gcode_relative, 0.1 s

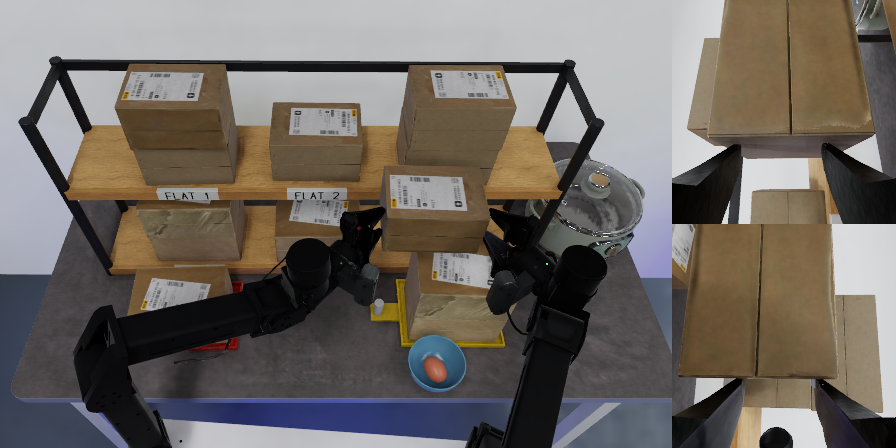R 318 -288 363, 86 51 -7, 7 1 100, 50. L 320 -97 356, 76 -65 1, 1 -1 -100, 58. Camera -246 -16 1084, 61 -1 -79, 2 -100 2

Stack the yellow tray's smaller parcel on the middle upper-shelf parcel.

T1 G91 G1 X1.7 Y9.8 Z9.2 A0.1 B0.0 C0.6 S49.7
T2 G91 G1 X1.2 Y10.3 Z9.4 A-0.2 B0.0 C0.6 S58.7
